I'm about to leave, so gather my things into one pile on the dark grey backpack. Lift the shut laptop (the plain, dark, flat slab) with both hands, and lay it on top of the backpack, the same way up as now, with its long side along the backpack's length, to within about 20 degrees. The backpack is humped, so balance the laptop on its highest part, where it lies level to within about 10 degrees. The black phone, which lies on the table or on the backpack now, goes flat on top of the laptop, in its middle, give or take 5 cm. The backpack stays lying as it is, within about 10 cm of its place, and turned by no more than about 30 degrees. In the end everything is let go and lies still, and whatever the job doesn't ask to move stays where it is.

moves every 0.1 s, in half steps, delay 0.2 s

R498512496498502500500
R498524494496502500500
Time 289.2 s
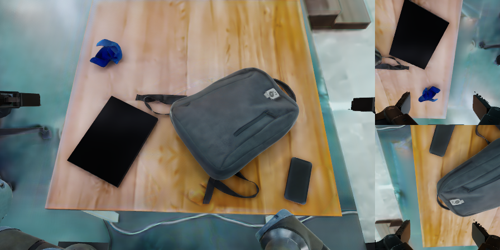C565 R608645328497588547400496502087 L405644331502588548400501501088

R495558484490506501500
R493580478484510501500
R488616469478514501500
R486630465474516502500
R485644461472516504500
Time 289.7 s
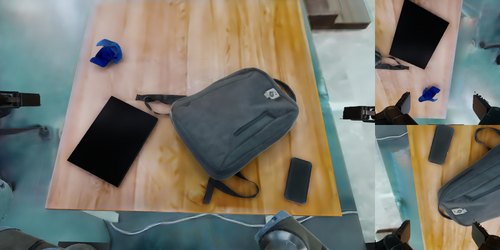C565 R607658324499592538400496509087 L405644331502588548400501501088

R485642459472516504500
R485644461474516502500
R485644461474516502500
R486646463472518502500
R485646461472518504500
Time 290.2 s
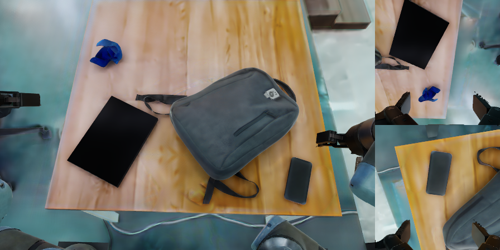C565 R604691315501598518403497522087 L405644331502588548400501501088

R486646465476514502500
R488646467480512501500
R490628477488506501500
R493614482494504500500
R496576492
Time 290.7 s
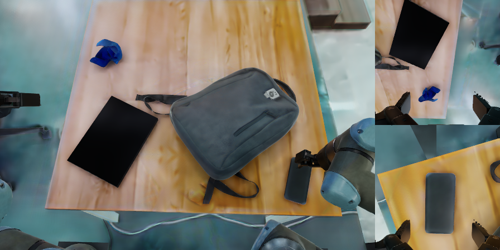C565 R601721308500600502405500532087 L405644331502588548400501501088

R498552496
R500520500
R500510500
hold
hold
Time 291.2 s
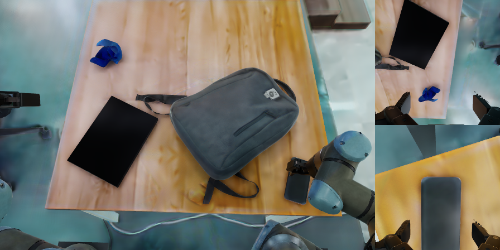C565 R600735307500600500406500533087 L405644331502588548400501501088

R500512502
R500526506
R500550506498498502500
R501562508
R500558504
R500544502
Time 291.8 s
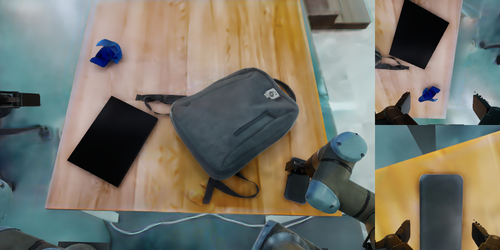C565 R601742308500600500405500532087 L405644331502588548400501501088

R498528500
R498520500
R500510500
R500504500
R500502500500500500467
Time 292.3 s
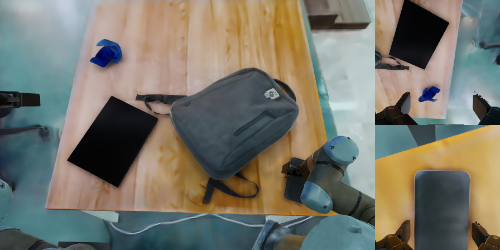C565 R601749308500600499405500532087 L405644331502588548400501501088

R500500500500500500467
R500500500500500500469
R498500498500500500479
R500500500500500500479
R500500500500500500479
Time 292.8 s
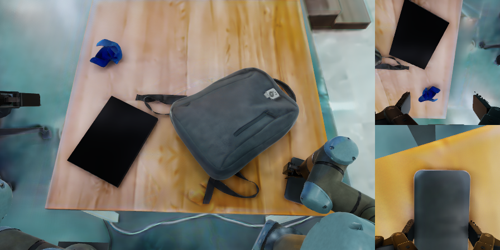C565 R601749308500600499405500532076 L405644331502588548400501501088

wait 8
R500486500
R500474500
R494434502
R488408503
R467376510
R449368513
R417372521
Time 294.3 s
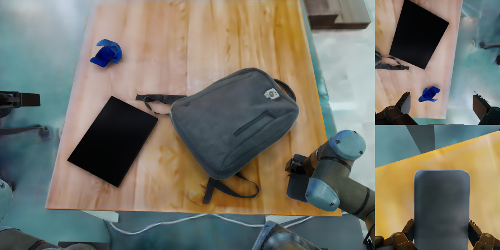C565 R598734308499600499405500532076 L405644331502588548400501501088

R399386526
R374412530502502500490
R366428533
R354454533500504500490
R352464535
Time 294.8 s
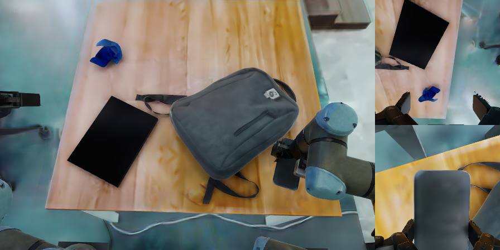C565 R575710314500600500406500533076 L405644331502588548400501501088

R348480536500504500490
R348486536500504500490
R346496538
R346498538500504500490
R346500536
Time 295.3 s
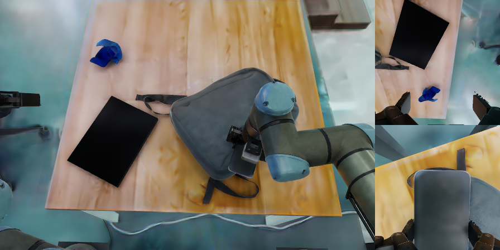C565 R541705323500600499407500536076 L405644331502588548400501501088

R346500536500504500490
R346500536500504500490
R346502536
R346504534500504500490
R348506536
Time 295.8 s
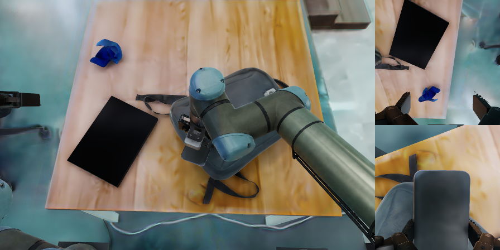C565 R506705331500600499408500539076 L405644331502588548400501501088

R346512536500504500490
R348518534500504500490
R348526534
R350530534500504500490
R354544533
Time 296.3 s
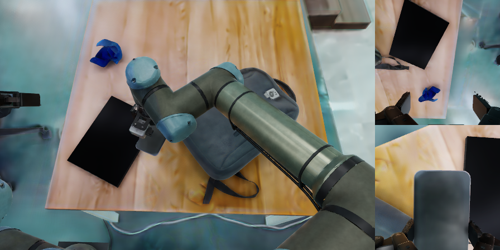C565 R475707339500600500409500541076 L405644331502588548400501501088

R356554531500506500490
R370580528
R381596526
R419610517500502500490
R445604512
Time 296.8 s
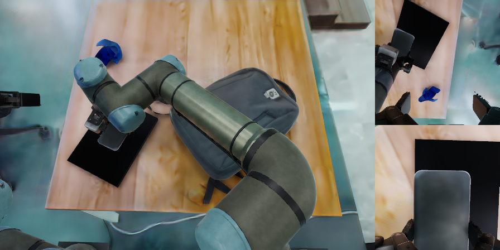C565 R443719346500600500410500544076 L405644331502588548400501501088

R476580504500504500490
R486556501
R496524498
R498512496
hold
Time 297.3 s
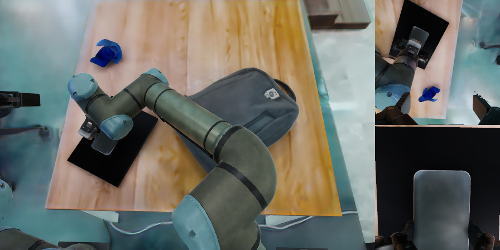C565 R434738349500600500411500546076 L405644331502588548400501501088

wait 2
R500510494
R499520490
R499524488
R499522490
R500518496
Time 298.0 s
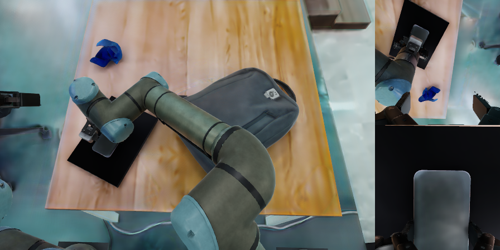C565 R434740347500600500411500546076 L405644331502588548400501501088

R500516498
R500510500
R500506500
R500504500500500500514
R500504500500500500512
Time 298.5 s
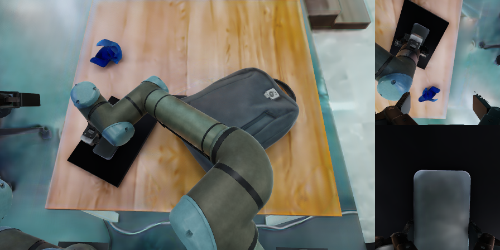C565 R434744347500600500411500546076 L405644331502588548400501501088

R500502500500500500512
hold
hold
hold
R502488500 L500506500500502500500
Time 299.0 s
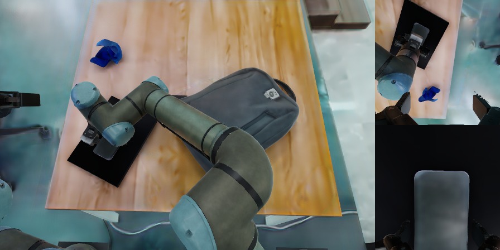C565 R434744347500600500411500546087 L405644331502588548400501501088

R502476500 L498512500498506502500
R517452511500496500500 L496526498496512504500
R531434520500490500500 L496538498492518504500
R540444526500464500500 L494558496490526507500
R537464522500442500500 L494570498489532509500
R537480522502422502500 L490584497487540511500
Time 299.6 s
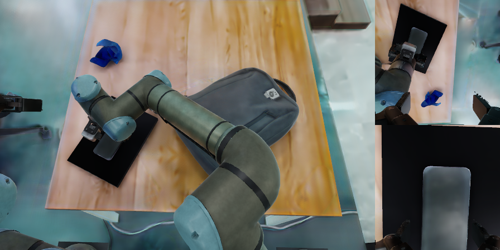C565 R438735349500600499408501539087 L404650330504590544401499512088

R540480524502418502500 L490592497485544511500
R542484523502416502500 L488600495483548513500
R542488525500416500500 L490600495483548513500
R544490523500416500500 L488600495483548513500
R542490525500416500500 L488600495485548511500
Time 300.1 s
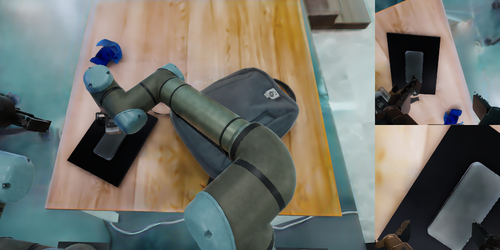C565 R446733353500600500402500483087 L402668329508594532409494542088

R542492523500416502500 L488602495485548513500
R542492525502418502500 L488600495485548513500
R542492523502416502500 L488600495483546513500
R542492523502416500500 L488600495483546513500
R542492525500416500500 L488602495483546513500
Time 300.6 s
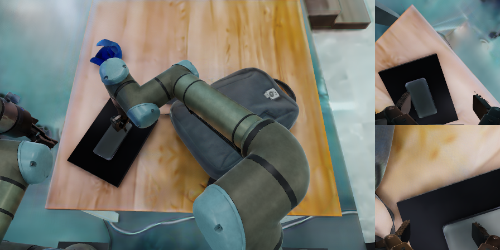C565 R456732358500600500438500421087 L399693328508599515435493576088

R544492525500418500500 L488600495483548513500
R542492525500418502500 L490600497485542511500
R542492523502416502500 L492600497487538509500
R535492522502426502500 L492592499494522504500
R533494518502436500500 L494582498498510502500
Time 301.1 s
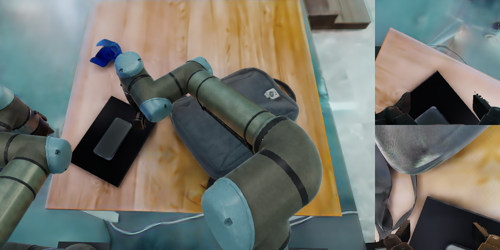C565 R466732363500600499500499400087 L397716327501600501465499593088

R525498516500462500500 L496564498
R521502513500478500500 L498554498
R513500509500494500500 L498536498
R506500504 L498526500
L498510500
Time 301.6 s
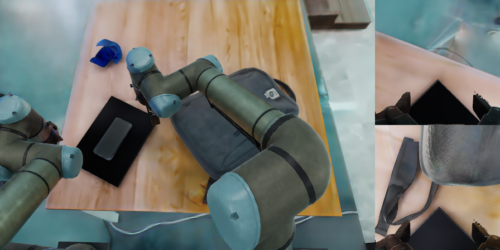C565 R471732366500600499530499405087 L396730327500600500469500595088

L500504500
hold
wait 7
R500514500500500502493 L500516498498500500493
R500528502500500502493 L500530496498500500493
R500554500500500502481 L502554496500498500481
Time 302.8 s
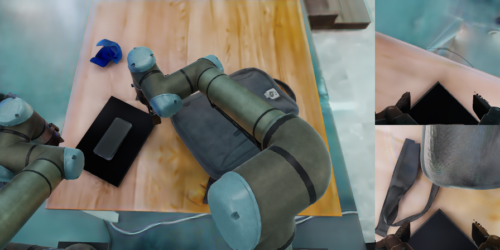C565 R471732367500600500531500405087 L396732327500600500469500595088

R500570500500500500487 L502564496500498500487
R500564498500500500482 L502558498500500500481
R500546498500500498494 L500540500500500500493
R500532498500500498489 L500526502500500500488
R500528496498500498494 L500522500500500500494
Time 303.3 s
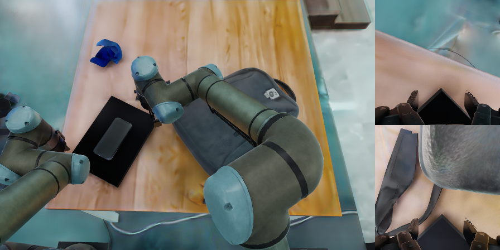C565 R471742367499600501531501405062 L396744326500600500468500595062

R500520496498500500488 L500514500500500500488
R500512496498500500493 L500506500500500500493
R500506498500500500493 L500500502500500500493
R500506498 L500500500
R500506498
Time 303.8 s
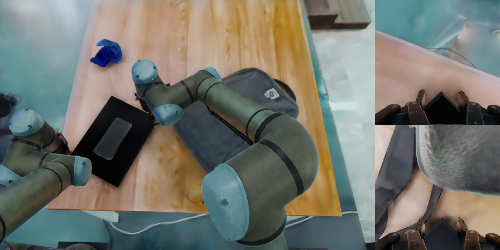C565 R471745367499600501531501405049 L396746326500600500468501595049

R500506496
R500504496
R500504498
hold
hold
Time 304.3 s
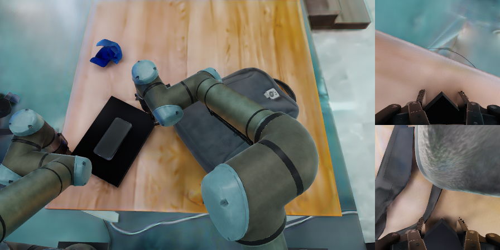C565 R471746367500600501531501405049 L396746326500600500468500595049

R500500500500500500494 L500500500500500500494
R500500500500500500494 L500500500500500500494
R500500500500500500494 L500500500500500500494
hold
hold
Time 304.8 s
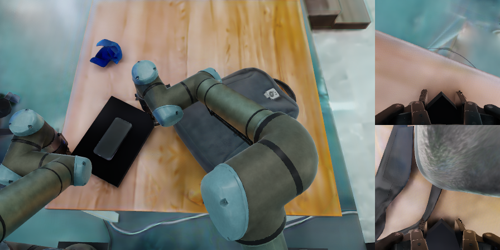C565 R471746367500600500531500405043 L396746326500600500468500595043

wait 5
R500498500500500500494 L500500500500500500494
R500498500500500500494 L500500500500500500494
R500498500500500500489 L500500500500500500488
R498496498500500502491 L500498502500500500490
R496496498500500502482 L502498502500500500481
R496494498500500502482 L502496502500500500481
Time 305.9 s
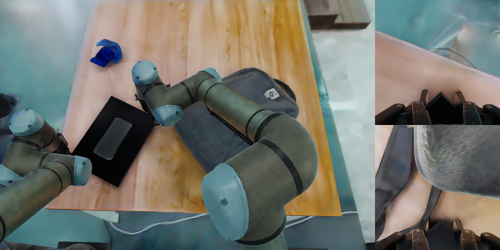C565 R472746367500600500530500405040 L396746326500600500468500595041

R494492498500500502483 L502496504502500500481
R494490498 L502496506
R492486501 L503494508
R492484503 L505492510
R492478503 L505486510
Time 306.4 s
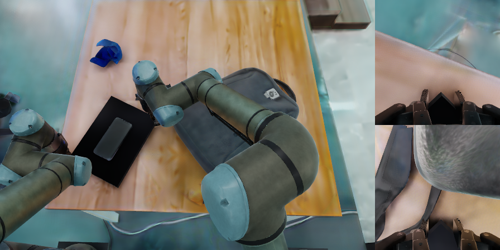C565 R472746367500600500530501405039 L396746326500600499468501595040

R492474501 L505482510
R492470499 L504476508
R492470499 L504474508
R492474499 L504478508
R492478499 L504484508
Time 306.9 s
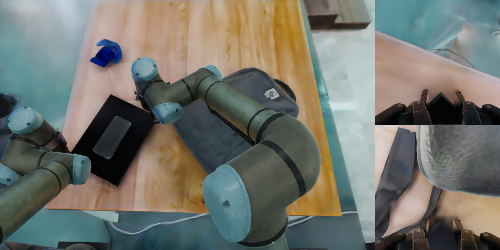C565 R472743367500600500530500405039 L396743326499600499468501595040

R492486499 L504492508
R492488499 L504494508
R492490499 L504496508
R492490499 L504496508
R492492499 L504496508
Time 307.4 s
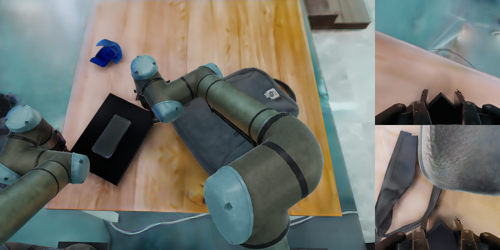C565 R472741367500600500530500405039 L396741326499600499468501595040

R492492499 L504496508
R492492499 L504496508
R492492499 L504496508
R492492499 L504496508
R492492499 L504496508
R492492499 L504496508
R492492499 L504496508
R492492499 L504496508
R492482499 L504488508
R490472501 L504480508504500498490
R492450499 L505458510
R496436496 L507444512504502498490
R505412488502506504490 L507418520502510498490
R515400479500512504490 L510404525502514498490
R528388474500518504490 L518390533502518498490
R536388472500518502490 L526390532502518498490
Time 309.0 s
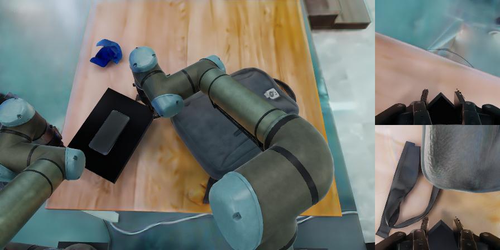C565 R474727366499600501527501404038 L396728328500600500472500596040

R552394473500518502490 L544396535502520498490
R562400474500518502490 L556402535502520498490
R583416475500518502490 L577418537502520498490
R591426474500518502490 L586428537502520498490
R603446475500518502490 L600448536502518498490
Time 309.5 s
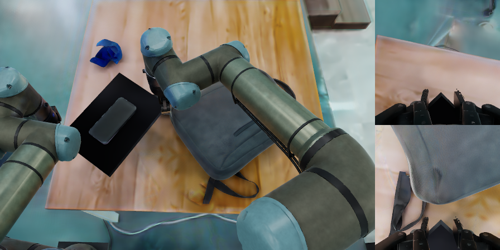C565 R487705361499600501512501401038 L405706334500600500487500599039

R607458477500518502490 L606460535502518498490
R611476475500518502490 L611478537502518498490
R611484477500518502490 L613486537502520498490
R611492477500518502490 L615494537502520498490
R609492479502518502490 L615494537502518498490
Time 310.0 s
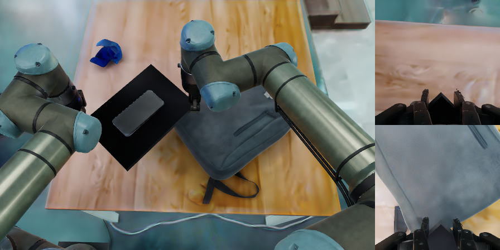C565 R513698356500600501497501400038 L427698342500600500501500600039

R609494477502518502490 L617496537502518498490
R609494479502518502490 L619496537502518498490
R609496479500518502490 L621498538502520498490
R609496479500518502490 L621498538500520498490
R607496477500518502490 L621498536500520500490
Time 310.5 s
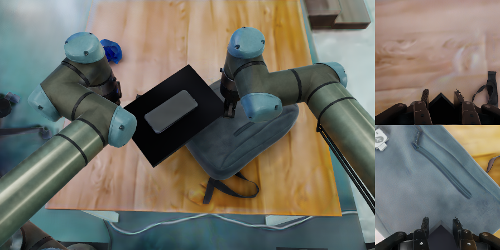C565 R539697351500600501483501402037 L452698349500600500516500599038

R607496477502518502490 L620496534500518498490
R605498477502518502490 L622496534502518498490
R605496479502518502490 L622496534502518498490
R601500480500518502490 L620500534502520500490
R597502480500518502490 L616504533500518498490
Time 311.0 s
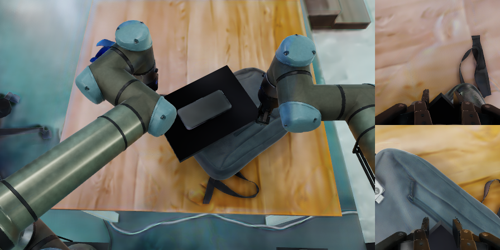C565 R562697346500600501470501405037 L476698356500600500529500596038

R575514487500512502490 L594516524500514498490
R558522492502508500490 L573524513500508498490
R528526500 L540526505
R514522499 L526522502
R498510502 L510510501
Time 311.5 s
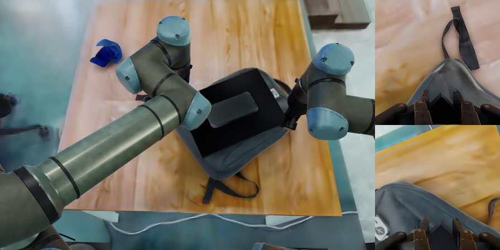C565 R581701343500600501459501409037 L497702362500600500539500592037

R498504500 L508504499
R496498502 L508498501
R496498502 L508498501
R496498502 L508498501
R496498502 L508498501
R496498502 L508498501
R496498502 L508498501
R496498502 L508498501
R496498502 L508496501
R496498502 L508496501
R496496502 L508496501
R496498500 L508498501
R496502502 L506502502
R496508502 L506508502
R494514500 L504514500
R492518499 L504518498
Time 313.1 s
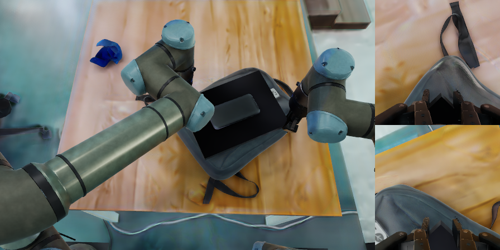C565 R582704343500600501459501409036 L497704362500600500539500592037

R492514499 L504516498
R494510500 L504512502
R494508500 L506508502
R494508500 L506508502
R496508500 L504508500
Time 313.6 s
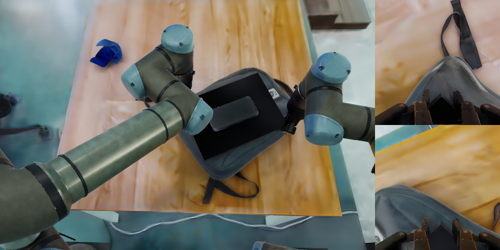C565 R581707343500600502459501409036 L497707362500600500539500592037

R496506500498498502490 L502508500
R498506498498498502540 L498508500500500500539
R500506496498500502540 L494508500498500502539
R504504496498500500540 L492506501498500502540
R510500497500500500527 L490504503500500502529
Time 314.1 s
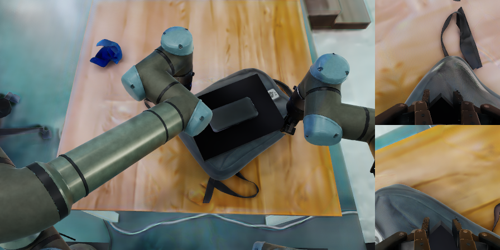C565 R581708343500600501460501408042 L497709362500600500539500592042

R508498497500500500515 L494502504500500500517
R504498498 L496502502502500500505
hold
hold
hold
